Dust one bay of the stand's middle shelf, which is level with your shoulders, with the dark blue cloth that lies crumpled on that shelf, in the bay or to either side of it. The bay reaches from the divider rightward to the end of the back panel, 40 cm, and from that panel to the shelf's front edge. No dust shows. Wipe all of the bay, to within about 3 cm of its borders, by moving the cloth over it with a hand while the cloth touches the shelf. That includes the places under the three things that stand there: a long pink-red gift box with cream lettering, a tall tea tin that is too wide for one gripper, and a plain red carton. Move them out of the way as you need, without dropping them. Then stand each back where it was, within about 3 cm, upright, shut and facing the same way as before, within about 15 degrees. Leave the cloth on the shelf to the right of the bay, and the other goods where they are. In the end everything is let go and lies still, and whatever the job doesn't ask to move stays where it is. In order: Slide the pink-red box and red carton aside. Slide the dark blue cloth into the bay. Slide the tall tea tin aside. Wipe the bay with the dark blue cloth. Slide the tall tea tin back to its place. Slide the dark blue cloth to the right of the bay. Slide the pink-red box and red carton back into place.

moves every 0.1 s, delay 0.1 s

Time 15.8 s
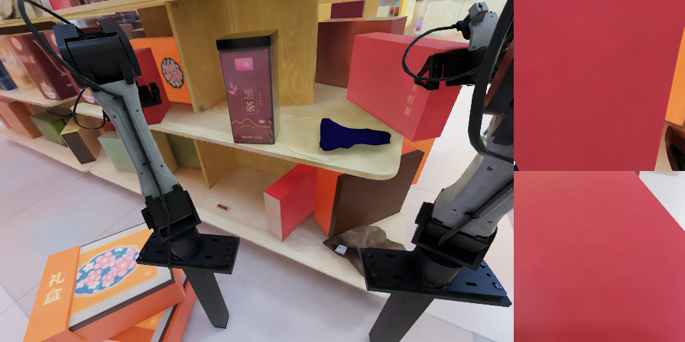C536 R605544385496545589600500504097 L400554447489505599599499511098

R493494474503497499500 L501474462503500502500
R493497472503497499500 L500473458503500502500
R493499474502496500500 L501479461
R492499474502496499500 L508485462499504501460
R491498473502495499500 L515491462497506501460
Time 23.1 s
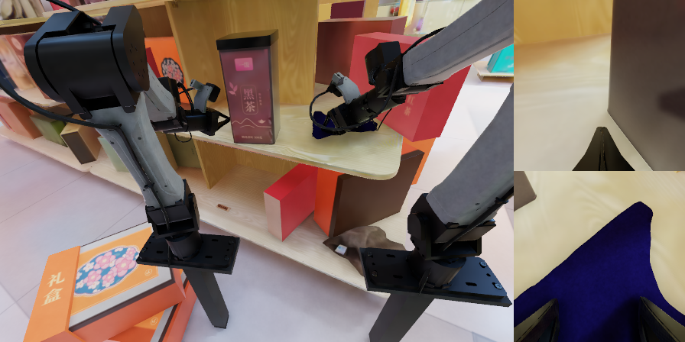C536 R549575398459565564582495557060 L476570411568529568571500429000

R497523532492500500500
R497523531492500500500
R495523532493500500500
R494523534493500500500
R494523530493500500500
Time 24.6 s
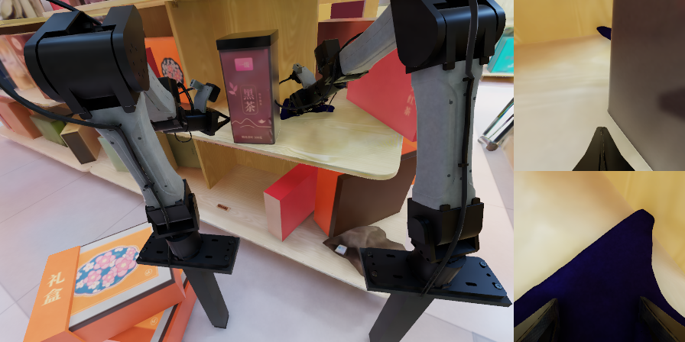C536 R528575435455561565580495560060 L476570411568529568571500429000

R473521520494502500500
R478521517494502500500
R476521518494502499500
R474521521494502499500
R478521518495502499500
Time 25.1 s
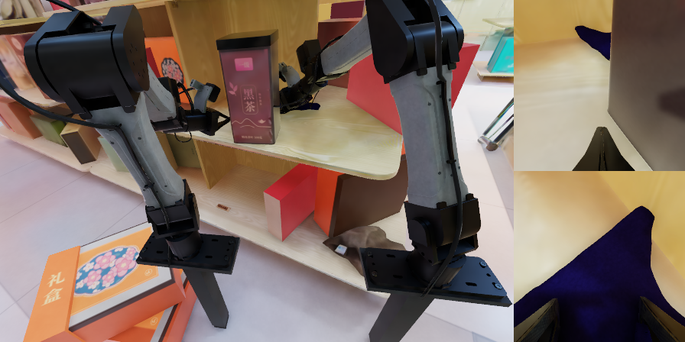C536 R517574442454561565580497559060 L476570411568529568571500429000

R487520511495502499500
R495519506495502499500
R498504506497501500500
R499489504499501501500
R503472502502501503500
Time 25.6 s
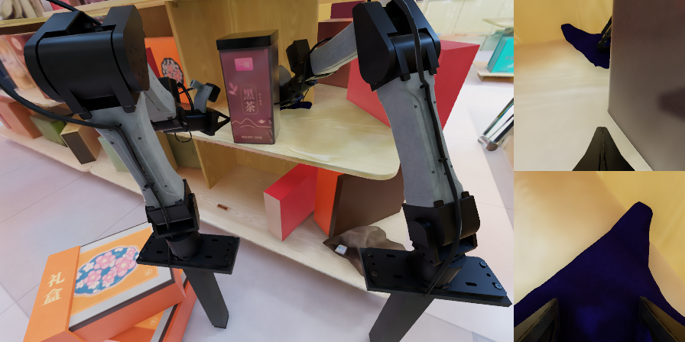C536 R512574446454561565581498559060 L476570411568529568571500429000

R507457501505501504500
R518456491506500505500
R527456482507500505500
R533464476507500505500
R536476475506500504500
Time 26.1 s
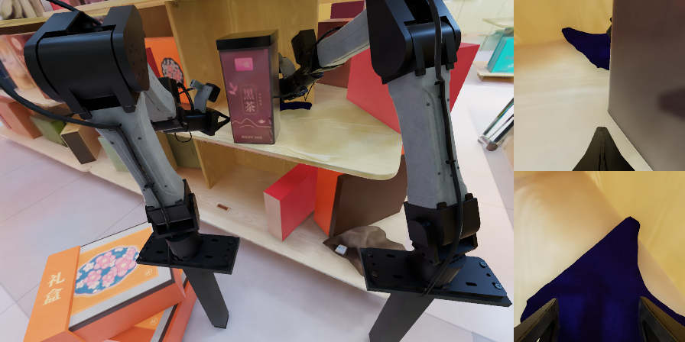C536 R515568442453559566581499559060 L476570411568529568571500429000

R535486472504499503500
R534490470503498502500
R525488479504497501500
R524485479505497502500
R525486475506497502500
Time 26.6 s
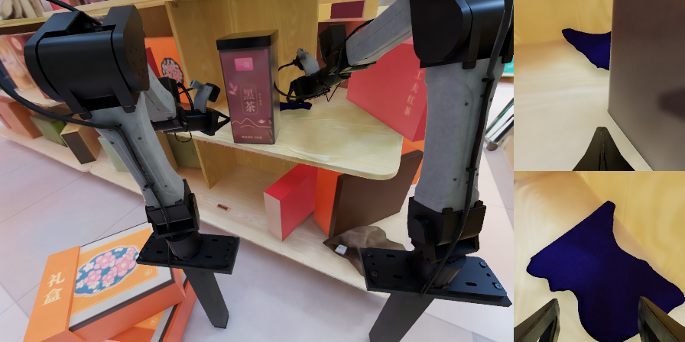C536 R530563431452554569583501556060 L476570411568529568571500429000

R531488469505497502500
R522487479505497501500
R514487476506497502538
R510490468506497502538
R509493466505497502518
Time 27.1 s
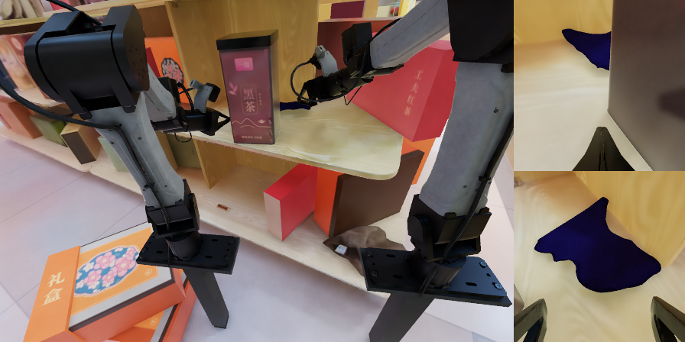C536 R538562420450549571582501557088 L476570411568529568571500429000

R503491467506498502500
R495493465506498503500
R490497463505498503500
R484497463504499504500
R481497464504500504500
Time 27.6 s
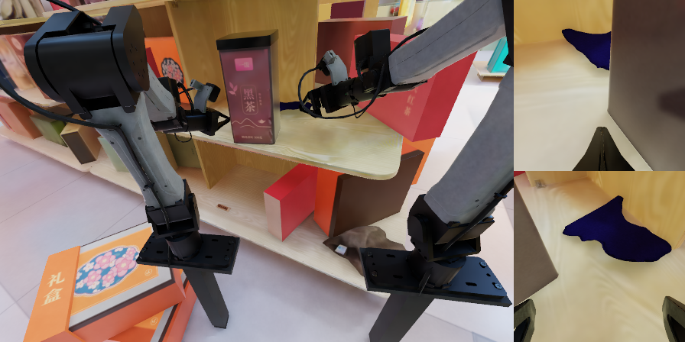C536 R538561405447542574581499559097 L476570411568529568571500429000

R481499464504501504500
R489499476502503503500
R490501477502504502500
R488500475503504503500
R484501468503503503500
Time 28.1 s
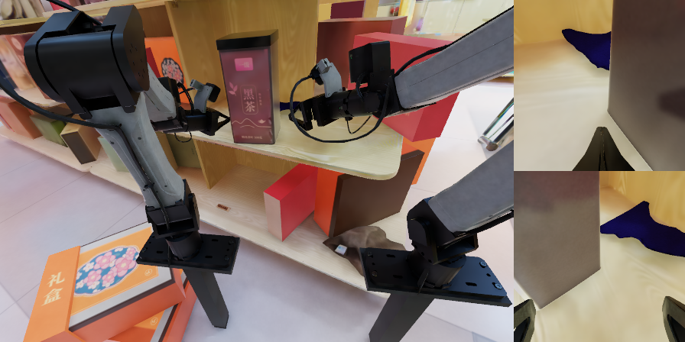C536 R530560392444536574580499561097 L476570411568529568571500429000

R491500478502504502500
R489502481503505503500
R484503480504505504500
R486506482502504503500
R488509501503504503500
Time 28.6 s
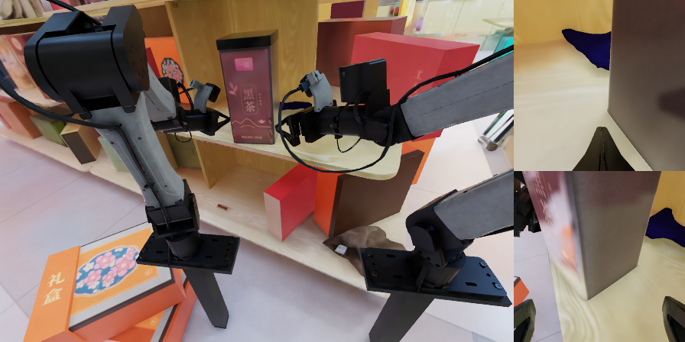C536 R519561377440528575578499563097 L476570411568529568571500429000

R489510517504504503500
R488518519501502501500
R490521516499501499500
R491514515500501500500
R492511514500500500500
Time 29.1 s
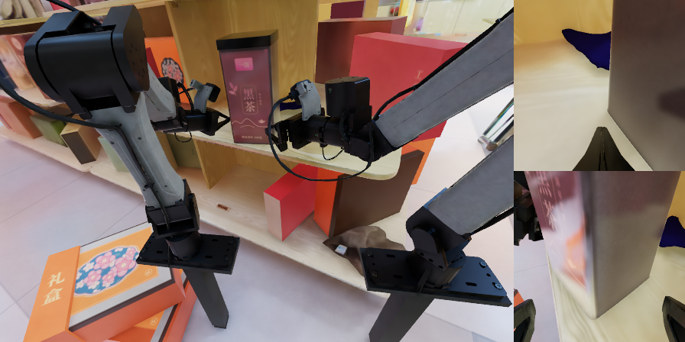C536 R514564382440521577579499562097 L476570411568529568571500429000

R493507513501500501500
R493502513
R493500513
R493498513502500501500
R492495514503500502500
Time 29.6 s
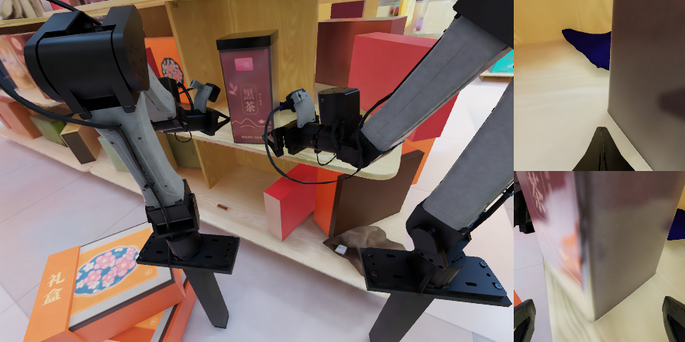C536 R512569384440521577579499562097 L476570411568529568571500429000

R492496514502500502500
R494496511
R496494509
R496492508
R496493507
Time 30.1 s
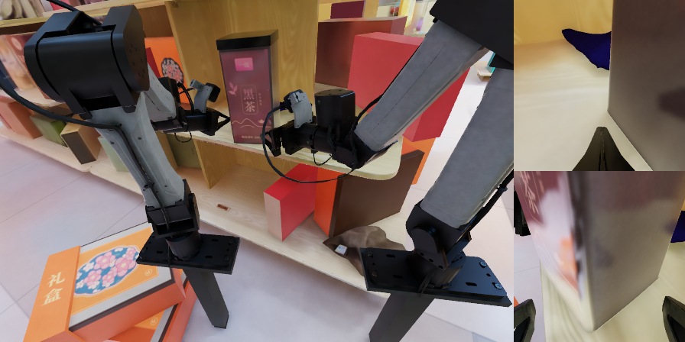C536 R511570386439520577579500562097 L476570411568529568571500429000

R497493507
R497493507
R497495506
R499498504
hold
hold
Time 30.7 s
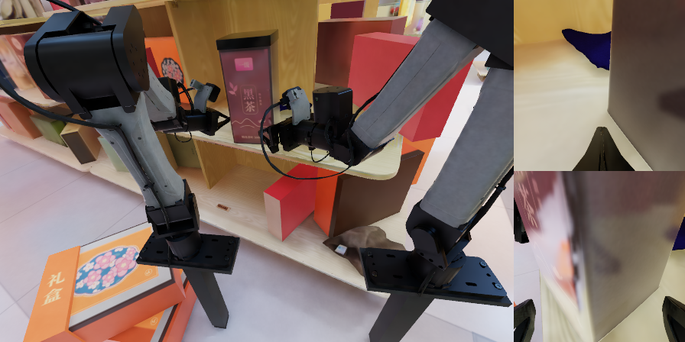C536 R510569388439518577578500562097 L476570411568529568571500429000

hold
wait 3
R494500502 L506500498
R489500503501499500500 L513501496500499499500
R487499505 L518501495
R484500504 L518504492499497499500
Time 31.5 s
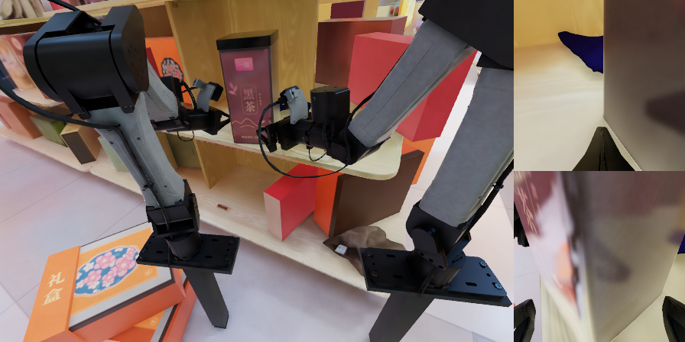C536 R508568389438517577578500563097 L479570412568528567570501428000

R484500504 L516506490498497499500
R485501505500500499500 L515505490498496499500
R489501502 L511504491
R489500497 L509504491
R488500493499495500500 L507505491
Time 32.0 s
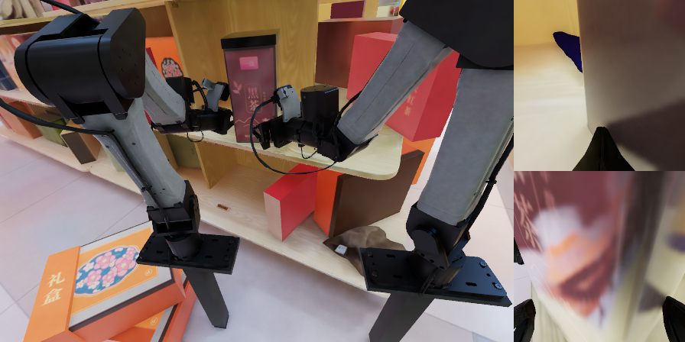C536 R505568393441517579580499560097 L484570411565529570573498432000

R487500492499495500500 L507504491
R487500492499495500500 L507503491501503501500
R487500492499495500500 L507503491502503501500
R497499487500495500500 L517503487502504501500
R507497483500495500500 L527503484501505501500
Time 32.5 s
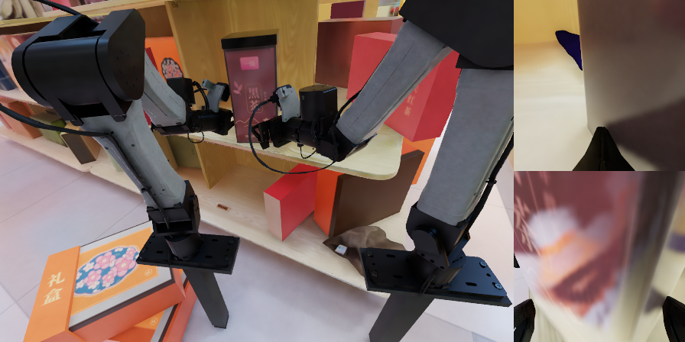C536 R505568393443517580581499558098 L484570410564529571575498434000

R516496478500495500500 L534504481500506501500
R519495474500494500500 L539504479499508500500
R518493472500493501500 L538503480499507499500
R516492472501492501500 L537501481500507499500
R516491472501491501500 L536500481500506499500
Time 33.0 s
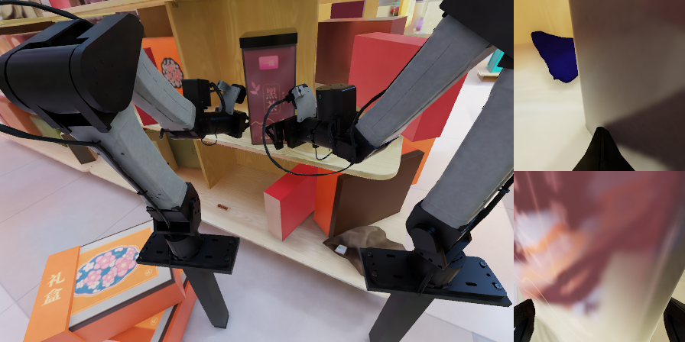C536 R516568389448520583585499553098 L495571406565530570573499432000

R515490472502491501500 L535499482500506499500
R514489472503490501500 L534499482501505499500
R513489472503490501500 L534498482501505499500
R513489472504490501500 L534498483500505499500
R513490472505490501500 L534498483500505499500
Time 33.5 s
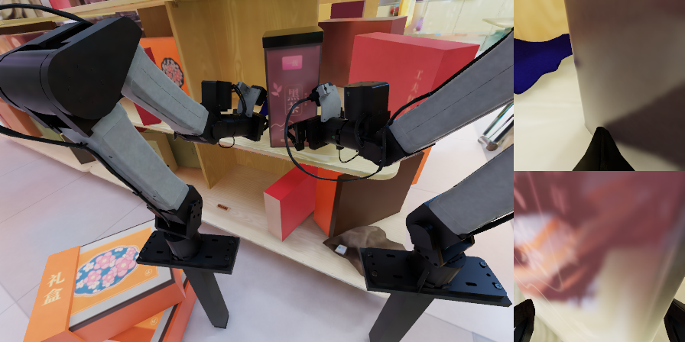C536 R529567383451522584586501550098 L508572400567530567571500429000

R503492477505489500500 L524498488501504499500
R501492479505489500500 L521498489500504499500
R500492480505489499500 L521498490500504499500
R502493479505490499500 L524498489500505499500
R497493481505490499500 L518498492500504499500
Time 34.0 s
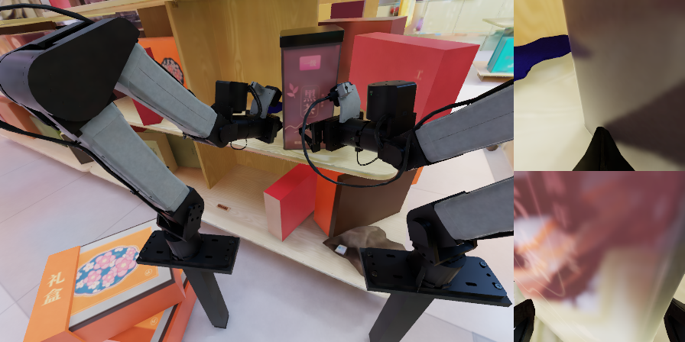C536 R537566379452522585587503549098 L516572396568530566570500428000

R495494482505489499500 L517498494500504499500
R495494483505489499500 L517498494500504499500
R496494483505489499500 L518498495500504499500
R495495484505490499500 L517498495500505499500
R495495484505490499500 L517497495500505499500
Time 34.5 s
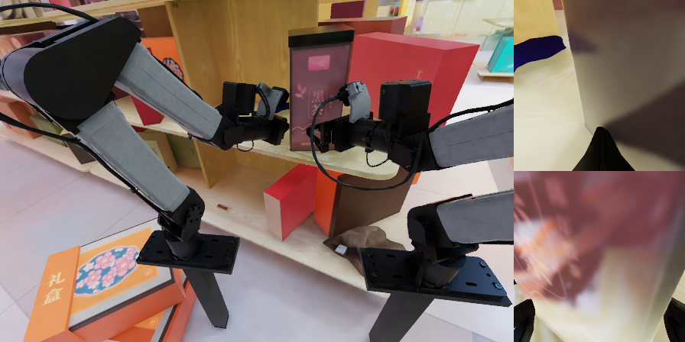C536 R540565377452522585587503549098 L520572394569530566569500428000

R495496484505490499500 L517496495500505499500
R495496485505490499500 L517496496501505499500
R493497486505491499500 L515495498501505499500
R491498487504491498500 L513495499501504499500
R490498488504491498500 L512494499501504499500
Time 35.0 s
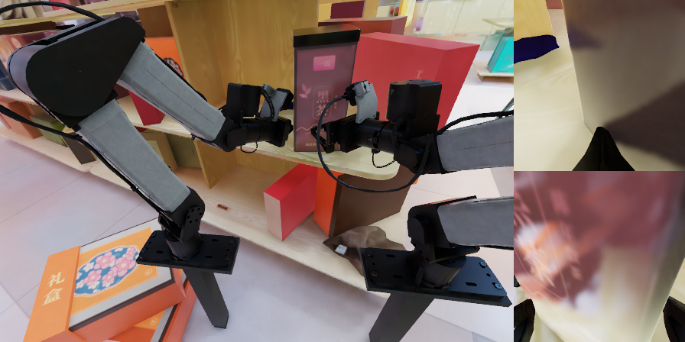C536 R543564375451520585587503549098 L522573392569530566569500428000

R489498489504491498500 L511494499501504499500
R489498489504491499500 L510494500501504499500
R489498489504491499500 L510494500501505499500
R489498489504491499500 L511494499501505499500
R489498489504491499500 L511494499501505499500
R495499488504490499500 L501492501501505499500
R501500488504490499500 L492490503501505499500
R506501487504490498500 L484487504501505499500
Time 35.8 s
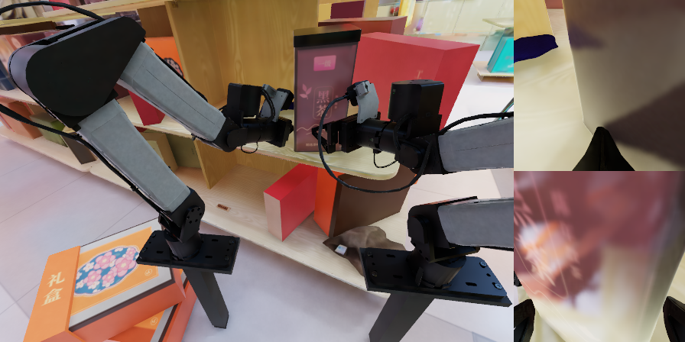C536 R543564375449520584586503551098 L522573392570531565568500427000

R512505489503493498500 L478484507502503499500
R516509491501496498500 L474483509503501499500
R518513492500497498500 L473485509
R513514492499498498500 L475481518499498502540
R507513493 L478476527496495505540
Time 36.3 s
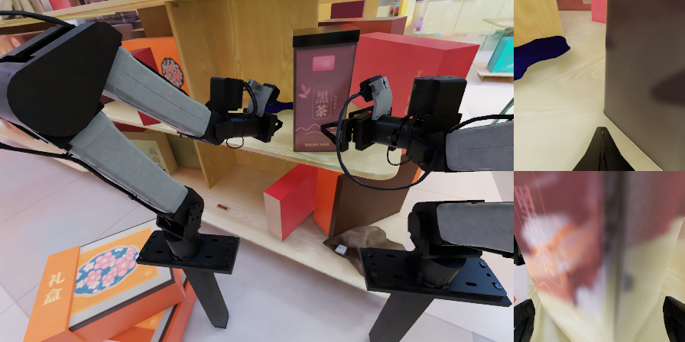C536 R547561373442515580581501558098 L513570394571532563567498426009

R504513494 L486471528500496503540
R506514496498502498500 L489464536502493503521
R507514497498504498500 L488473539497491506511
R508513498498504498500 L487476541496489507500
R507511499499504498500 L489478547497487507500
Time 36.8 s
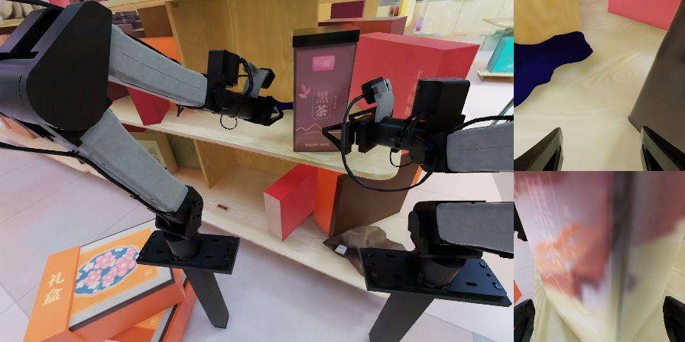C536 R547562371439516578579501561098 L510563402565544562570497429060

R505507501499504499500 L491484551496485508500
R503504501 L492490548496485507500
R503501501 L496495547496484506500
L500500547495484505500
L504502546495485505500
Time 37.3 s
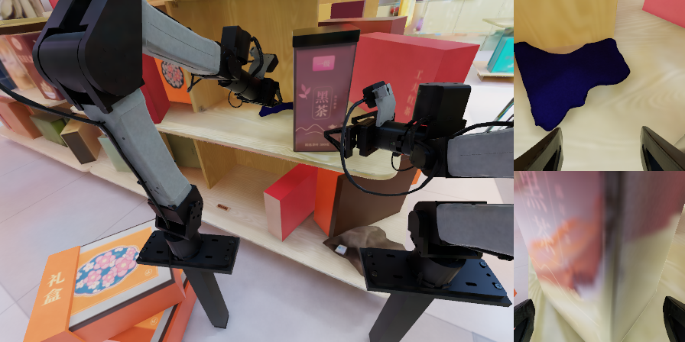C536 R548564371442516580581499559098 L511560418552554566579499438060

L501501535496487503500
L499499530497488502500
L499498529498489501500
L500499529498489501500
L498501525497490502500
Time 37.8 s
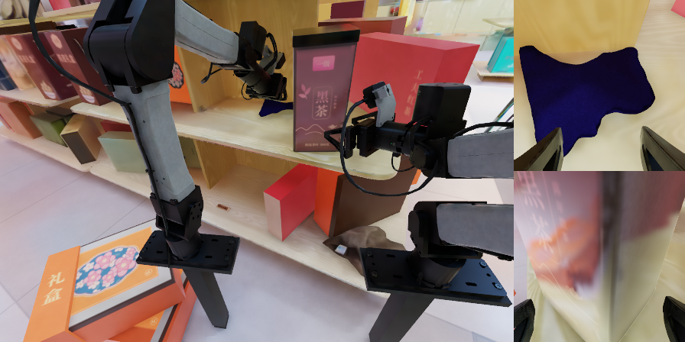C536 R548564371442517580581500558098 L515562429543561567584500446060

L497500522498491501500
L497498520499492501500
L497498519499492501500
L497499518499493501500
L497500518499493501500
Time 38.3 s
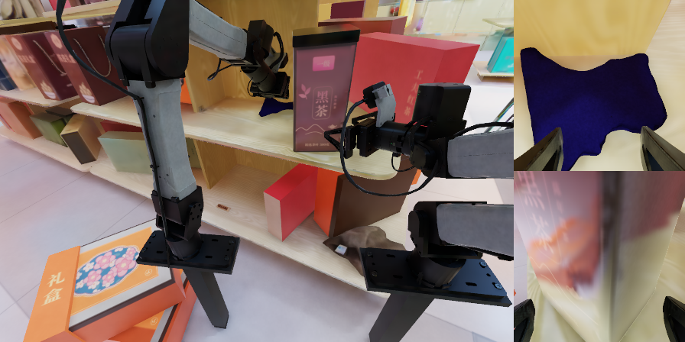C536 R548564371442517580581500558098 L517563433538564567587500450060

L496500517499493501500
L495499515499494500500
L494498512500494500500
L493498511500495500500
L493498510500495500500
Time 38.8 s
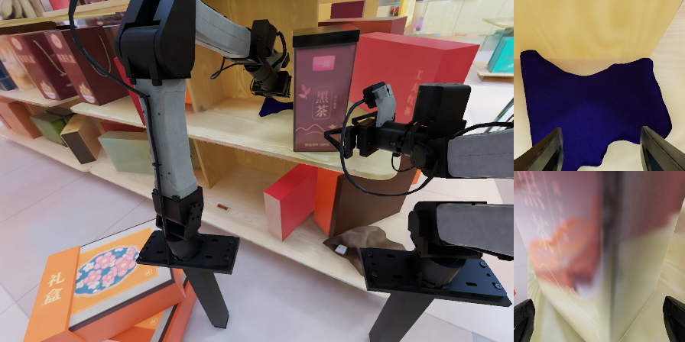C536 R548564371442517580581500558098 L518564435537565567588500452060

L494498510500495500500
L494498510500495500500
L494499508500496500500
L494500506500497500500
L495501504
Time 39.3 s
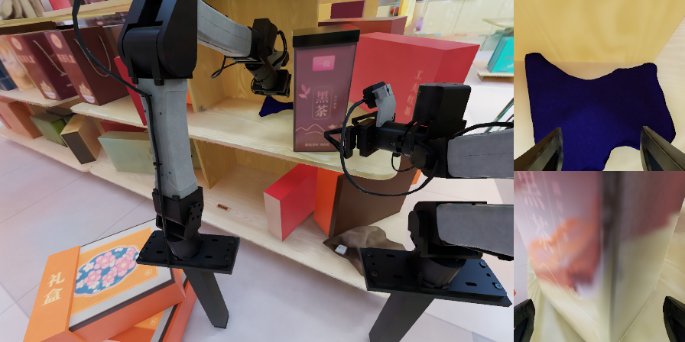C536 R548564371442517580581500558098 L517563437535565567589500454060

L497500502
L497500502
L497500502
L498500501
hold
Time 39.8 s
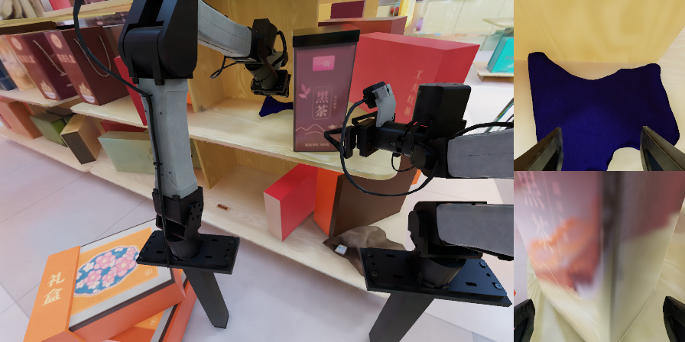C536 R548564371442517580581500558098 L517564437534565568589500455060

hold
hold
L504512509500498500500
L507523517500495500500
L508529520500494500500
L506535511499496500500
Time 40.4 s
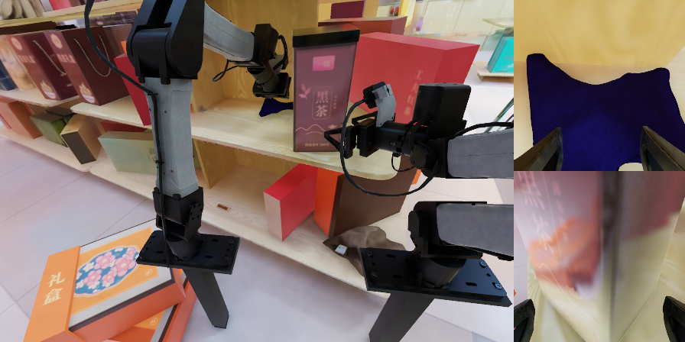C536 R548564371442517580581500558098 L517568441532565569591500458060

L504534505
L502530499
L499536493497500502500
L496531493496500503500
L492528493495500503500
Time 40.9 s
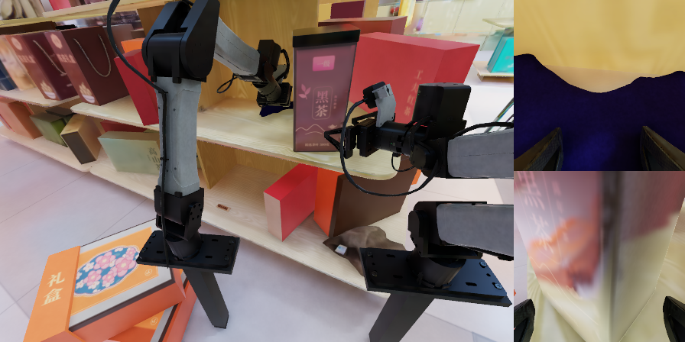C536 R548564371442517580581500558098 L519574446532561573592499461060

L488527495495501504500
L484528498495501504500
L474527504495501504500
L466527508495502504500
L461525512495503504500
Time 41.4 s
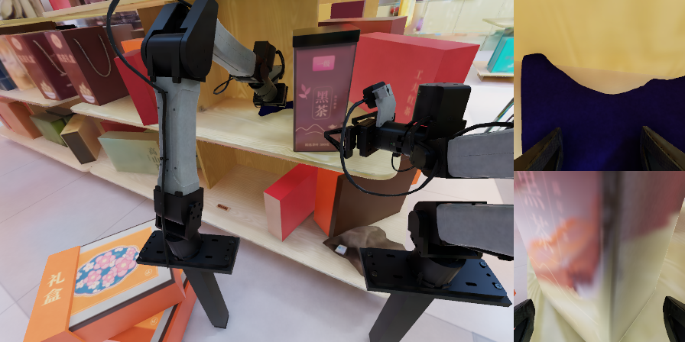C536 R548564371442517580581500558098 L514575449531561573593498463060

L460525514495504504500
L461524515495504504500
L475523507495505505500
L475522506495505505500
L472522508495506504500
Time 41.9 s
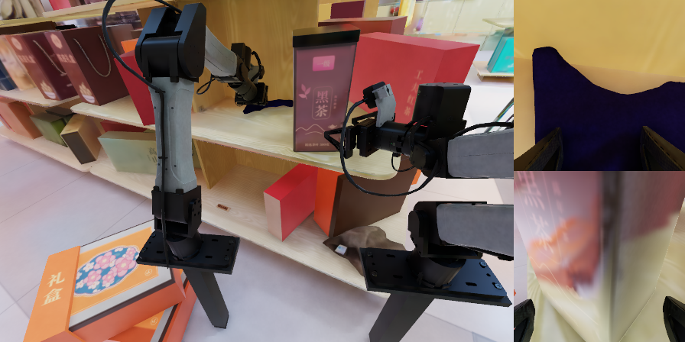C536 R548564371442517580581500558098 L499576457530561574593499464060

L464521513496505504500
L472520508496504503500
L474519506496506503500
L474519507496508503500
L469518510496508503500
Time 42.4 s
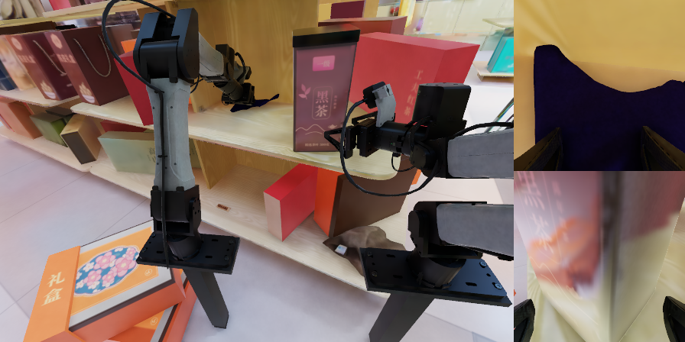C536 R548564371442517580581500558098 L486576464530562573593499462060

L474518506496507503500
L479518504497508503500
L485517502497508502500
L486517502497507502500
L486517501496506502500
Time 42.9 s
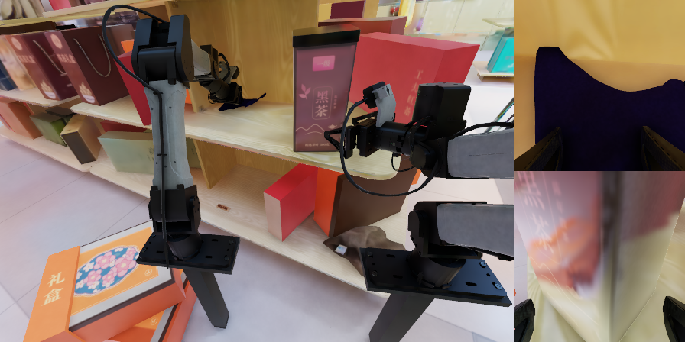C536 R548564371442517580581500558098 L475577469533562571591500458060

L489517500496506502500
L491517500497506502500
L492517499497505502500
L492517499497504502500
L492517499497504501500
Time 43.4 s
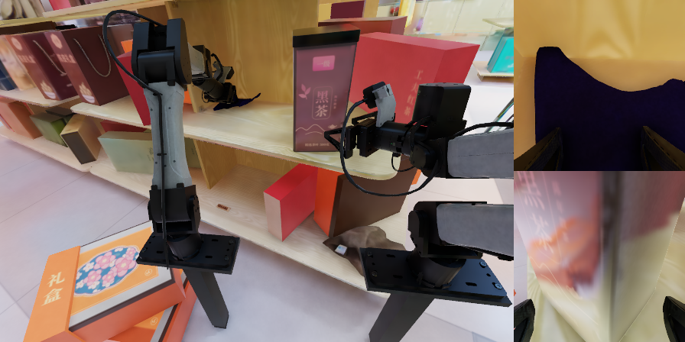C536 R548564371442517580581500558098 L471577471534562570590501455060

L492517499497504501500
L495517497496504501500
L498517496496503501500
L499517496497503501500
L500517495497503501500
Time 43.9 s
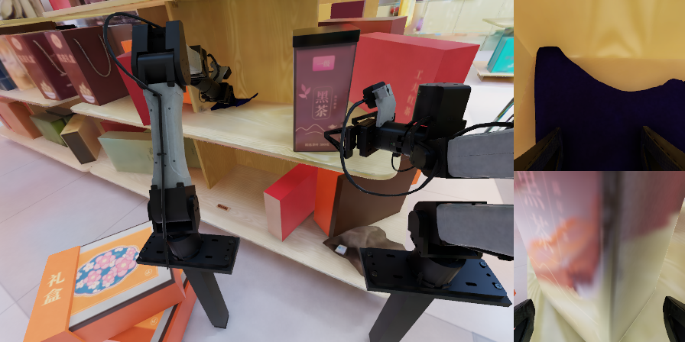C536 R548564371442517580581500558098 L468577472535562570589501454060

L500517495497503501500
L500517495497503501500
L500517495496502501500
L500517496496502501500
L500516496496501501500
